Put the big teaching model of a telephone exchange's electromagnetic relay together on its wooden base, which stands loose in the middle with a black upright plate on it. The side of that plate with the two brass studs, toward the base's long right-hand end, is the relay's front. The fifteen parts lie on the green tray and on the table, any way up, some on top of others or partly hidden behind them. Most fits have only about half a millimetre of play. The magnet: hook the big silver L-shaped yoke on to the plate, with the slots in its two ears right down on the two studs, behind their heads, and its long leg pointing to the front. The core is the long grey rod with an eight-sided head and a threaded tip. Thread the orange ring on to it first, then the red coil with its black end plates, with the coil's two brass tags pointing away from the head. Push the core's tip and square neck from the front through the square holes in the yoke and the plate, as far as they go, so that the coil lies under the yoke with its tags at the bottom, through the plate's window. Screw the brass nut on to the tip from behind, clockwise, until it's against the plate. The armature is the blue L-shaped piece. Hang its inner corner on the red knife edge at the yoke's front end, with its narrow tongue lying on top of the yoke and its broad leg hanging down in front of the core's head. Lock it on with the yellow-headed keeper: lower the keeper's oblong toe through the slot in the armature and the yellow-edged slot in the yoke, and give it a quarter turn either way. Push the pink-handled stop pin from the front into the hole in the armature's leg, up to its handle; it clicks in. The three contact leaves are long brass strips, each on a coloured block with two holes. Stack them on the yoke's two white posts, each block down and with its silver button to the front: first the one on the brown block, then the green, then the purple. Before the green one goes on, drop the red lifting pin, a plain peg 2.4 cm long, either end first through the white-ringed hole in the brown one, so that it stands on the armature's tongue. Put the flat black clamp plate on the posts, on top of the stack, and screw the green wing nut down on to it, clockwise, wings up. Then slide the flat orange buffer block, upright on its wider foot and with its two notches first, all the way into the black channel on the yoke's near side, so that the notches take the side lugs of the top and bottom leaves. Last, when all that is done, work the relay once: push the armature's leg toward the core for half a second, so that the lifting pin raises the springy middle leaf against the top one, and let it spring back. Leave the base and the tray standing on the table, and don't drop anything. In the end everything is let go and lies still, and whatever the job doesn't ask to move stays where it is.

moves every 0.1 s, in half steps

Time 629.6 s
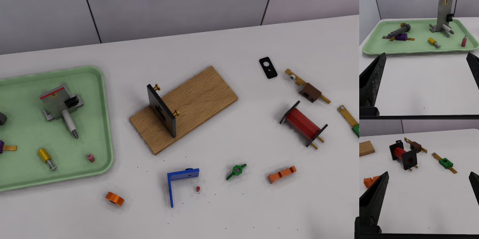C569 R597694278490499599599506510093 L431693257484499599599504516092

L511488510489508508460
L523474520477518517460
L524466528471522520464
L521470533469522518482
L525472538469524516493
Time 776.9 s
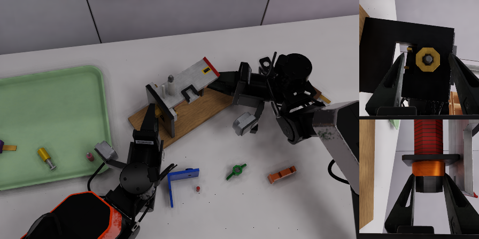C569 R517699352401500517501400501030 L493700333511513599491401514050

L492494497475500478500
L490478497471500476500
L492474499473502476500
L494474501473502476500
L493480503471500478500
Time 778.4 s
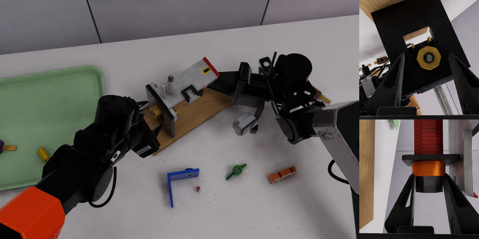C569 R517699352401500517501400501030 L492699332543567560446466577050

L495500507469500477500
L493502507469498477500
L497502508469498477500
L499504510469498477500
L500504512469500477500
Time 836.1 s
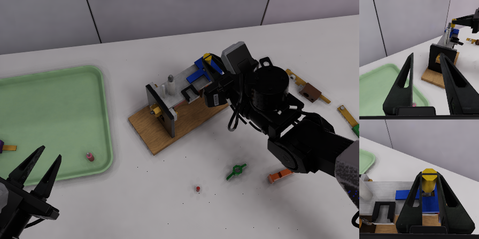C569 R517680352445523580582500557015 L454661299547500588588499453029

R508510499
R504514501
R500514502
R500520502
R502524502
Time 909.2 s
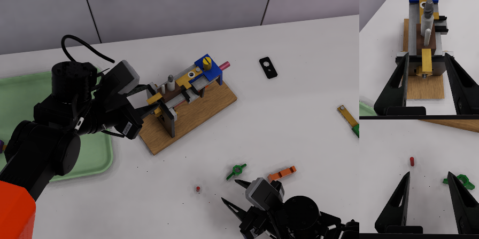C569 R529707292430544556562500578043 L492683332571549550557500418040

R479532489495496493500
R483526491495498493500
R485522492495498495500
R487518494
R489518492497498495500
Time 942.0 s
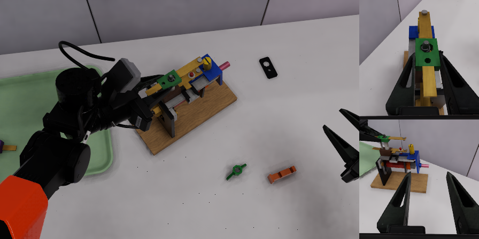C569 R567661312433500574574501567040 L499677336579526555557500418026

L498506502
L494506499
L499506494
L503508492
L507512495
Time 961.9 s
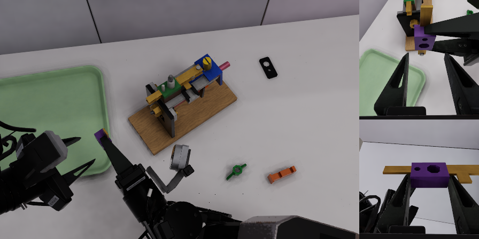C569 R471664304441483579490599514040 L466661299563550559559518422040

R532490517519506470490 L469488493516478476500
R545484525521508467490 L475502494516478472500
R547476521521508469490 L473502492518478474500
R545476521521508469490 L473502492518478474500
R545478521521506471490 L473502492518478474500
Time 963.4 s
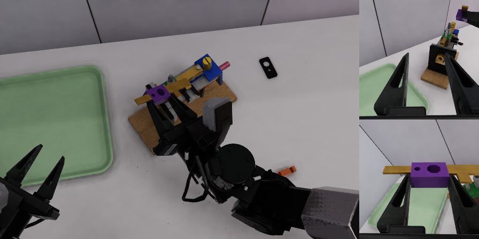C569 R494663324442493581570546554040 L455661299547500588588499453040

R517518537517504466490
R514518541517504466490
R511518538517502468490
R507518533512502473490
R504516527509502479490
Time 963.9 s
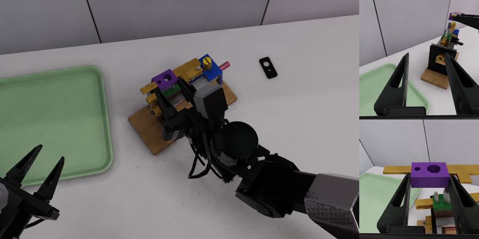C569 R498666333442497581580518558040 L455661299547500588588499453040

R502510514506502489490
R502508512505502491490
R502508512506502487490
R504508515506502487490
R504508515506500489490
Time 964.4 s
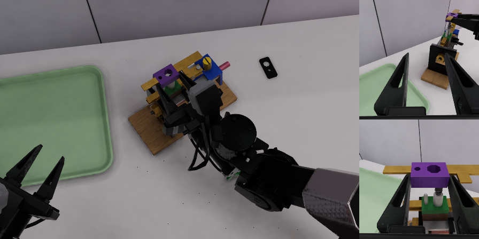C569 R498668336443498582582506557040 L455661299547500588588499453040

R504508515506500489490
R504508515506502489490
R501506508503500494490
R499504504
hold
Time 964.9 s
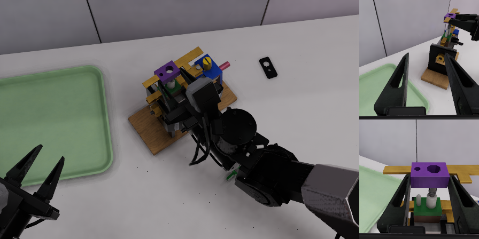C569 R499669338442499582582500558040 L455661299547500588588499453040

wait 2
R502504498
R503508494498502502490
R503516496
R504524501
R502524502
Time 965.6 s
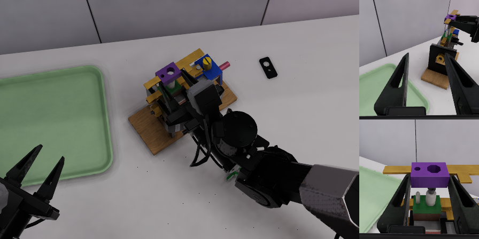C569 R499671338443498582582501557040 L455661299547500588588499453040

R500526500
R500524500
R502524500
R498520498
R494516497
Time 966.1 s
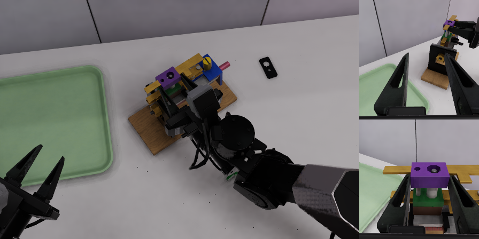C569 R499675338443499582582500557040 L455661299547500588588499453040

R499508496
R507504497
R506504499
R506508503498500498490
R501506504
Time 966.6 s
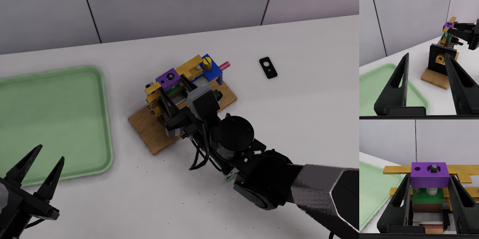C569 R499676338443499582582500557040 L455661299547500588588499453040

R499506506
R498506502
R494506497
R497506495
R499508494
R503510496
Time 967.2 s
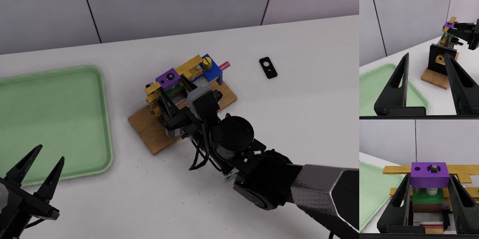C569 R499676338443499582582500557040 L455661299547500588588499453040

R506510501
R504512503
R500514502
R500514502
R500510502
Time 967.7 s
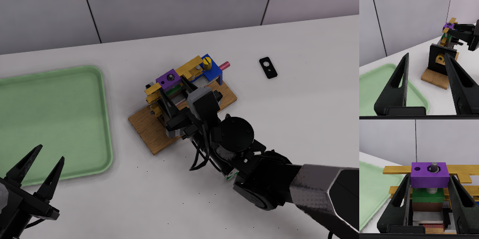C569 R499677338443499582582500557040 L455661299547500588588499453040

R500508502
R500508500
R500510500
R500510500
R500508500
R500508502
R500506502
R500506500
R500506500
R500506500
hold
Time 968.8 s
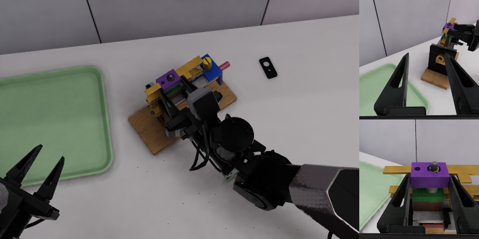C569 R499677338443499582582500557040 L455661299547500588588499453040

hold
R500508500
R500514500
R500518500
R500516500
R500508500
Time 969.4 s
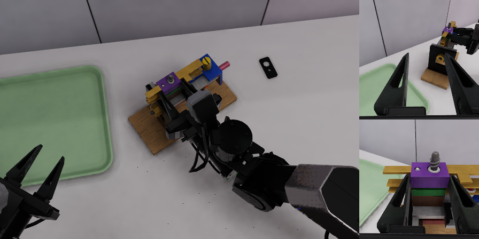C569 R499680338443499582582500557040 L455661299547500588588499453040

hold
hold
hold
R500500500500500500515
R500500500500500500515
R500500500500500500513
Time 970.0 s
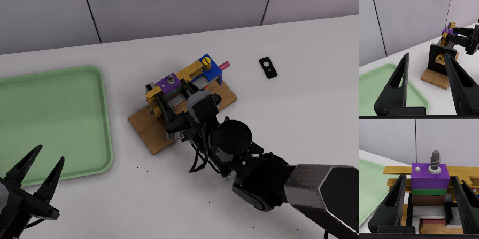C569 R499680338443499582582500557052 L455661299547500588588499453040

hold
hold
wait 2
R513498480
R524496459
R534496448
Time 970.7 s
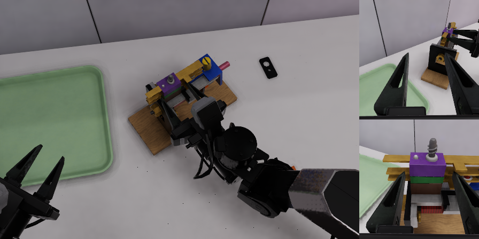C569 R502683334443502582582499557054 L455661299547500588588499453040

R532486446
R551488471494502501506
R566496494484506498506
R566496508484508496500
R564494505484506496500
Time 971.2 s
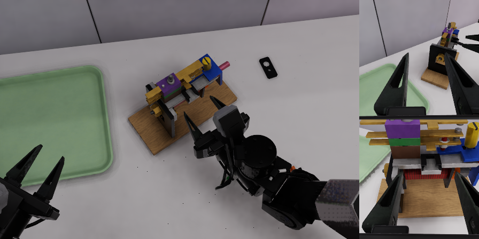C569 R514689330447517583584501554059 L455661299547500588588499453040

R566500506481506495500
R560496505484506496500
R557494508484506496500
R561500511481506495500
R553494514484508496500
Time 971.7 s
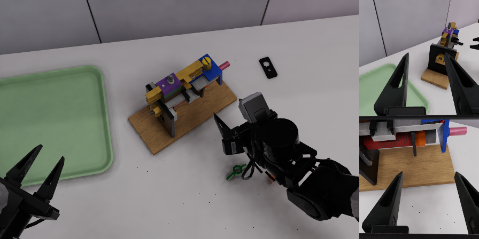C569 R530696332455539580588502548059 L455661299547500588588499453040

R548492519486506496500
R553500524483506493500
R547500523487506494500
R541500526487506494500
R546508533481506491500
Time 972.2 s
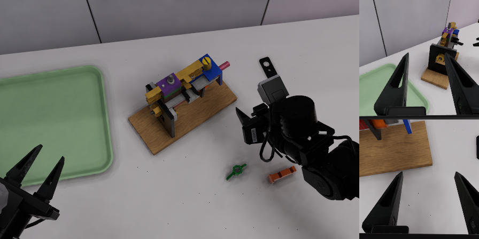C569 R542701337463557573590504543059 L455661299547500588588499453040

R539506534485506494500
R535512538483506493500
R538520544479506489500
R532514543485506492500
R528518545483506491500
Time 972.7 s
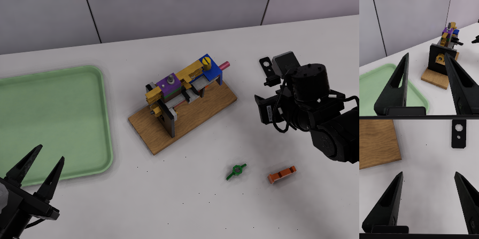C569 R553706345473572563593503537059 L455661299547500588588499453040

R527518547481504491500
R527518550483506491500
R513512532491504495500
R508510527494502497500
R512506526494500497500
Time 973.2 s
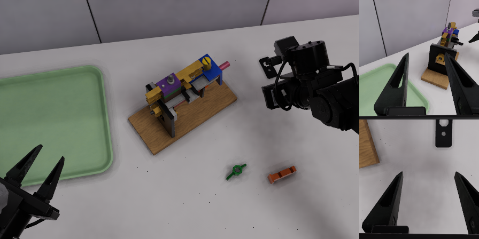C569 R559710352480582554594501534059 L455661299547500588588499453040

R514502528494502497500
R509504524494502497500
R505502521496500497500
R505500521
R505500519500502500500
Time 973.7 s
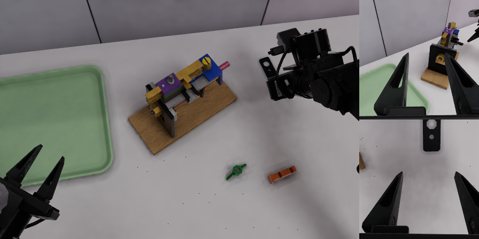C569 R562712355483586549595500532059 L455661299547500588588499453040

R504500517498502500500
R503498519498500498500
R502494514
R498494512
R497492508
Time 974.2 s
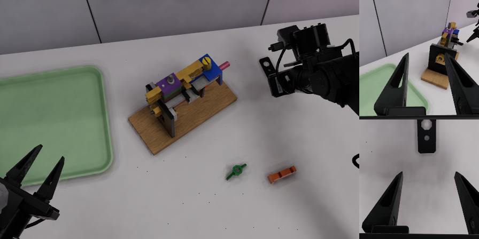C569 R563714357485588546595500531059 L455661299547500588588499453040

R497488508
R497488508
R497488508
R497490506
R497492504
R498496502
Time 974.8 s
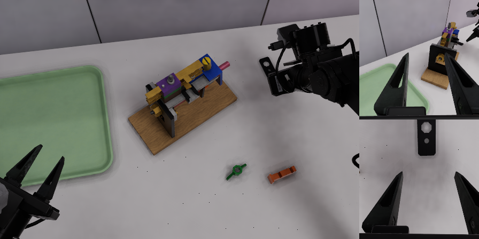C569 R562713358484587547595500532059 L455661299547500588588499453040

hold
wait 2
R496518514500498500489
R492532525500496498489
R492542525498498498493
R493546519
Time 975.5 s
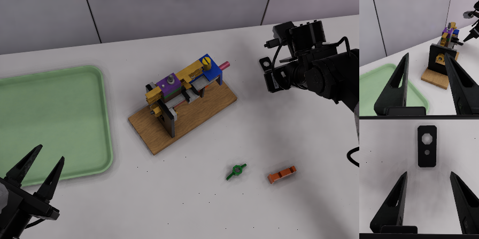C569 R561716362484586548594499533049 L455661299547500588588499453040

R496540516496498497500
R496532514
R497526510
R499522508
R499520508
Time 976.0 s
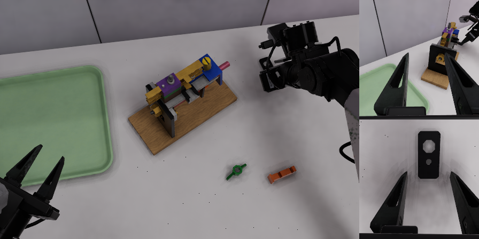C569 R560722364484587547594499534049 L455661299547500588588499453040

R499520508
R499520508
R499516506
R501512504
R502508500
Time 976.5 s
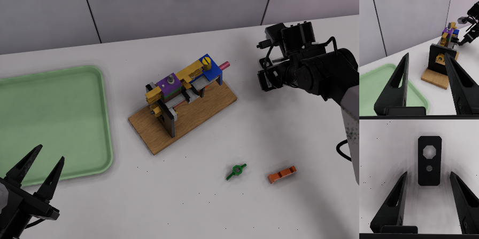C569 R560723366484587547594499534048 L455661299547500588588499453040

R502508500498500500460
R502508500498500500460
R502508500498500500466
R502508498498500500476
R502506498498500500476
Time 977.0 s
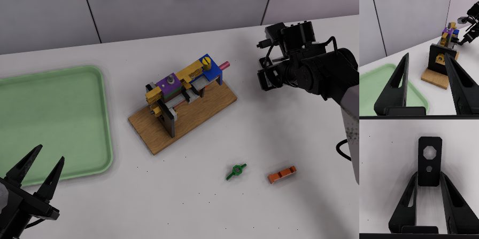C569 R559724366484586548594499535025 L455661299547500588588499453040

R502504498498500500476
R500504498
R500504498
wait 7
R498472498 L506500501486500496508
R497442495500502500490 L512498504473500490508
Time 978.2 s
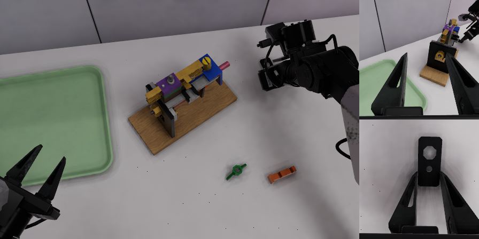C569 R560723365485588544594499535025 L455662299546506589589494454045

R496440501 L512490502479502491505
R479434493508506515490 L512492502479502491500
R463430474504512529490 L512500504469502489500
R467436475507506523490 L510496503477502493500
R466440473508508525490 L509496505477500493500
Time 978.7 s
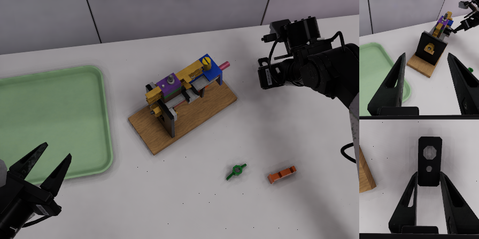C569 R556714360476587544595512527025 L457661299548521585587477457047

R457446461505514535490 L511500506467500489500
R453444451505514537490 L513496506464502487500
R453438449507514537490 L513496506462502486500
R453436449506514539490 L515498508462502486500
R453436449506514539490 L515500508462502486500
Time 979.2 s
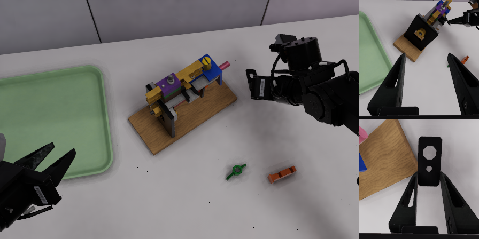C569 R545709349458578546590542511025 L459661300551541576583454469047

R453436449506514539490 L515500508462500486500
R451438448506514539490 L513500510462500486500
R453438449506514539490 L513500510462502486500
R455440447506514539490 L510502512462500486500
R455440449506514539490 L510504514461500488500
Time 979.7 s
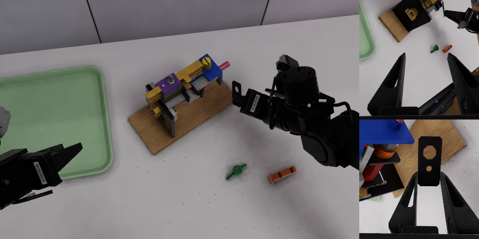C569 R533701337443564552573568497025 L463660300557557559576437487047

R453440449506514539490 L510504512459500488500
R450442452506514539490 L510502514460500486500
R450444452506514541490 L510504516460500486500
R448446454504514541490 L508504515460498486500
R448448454502514539490 L510506516460498486500
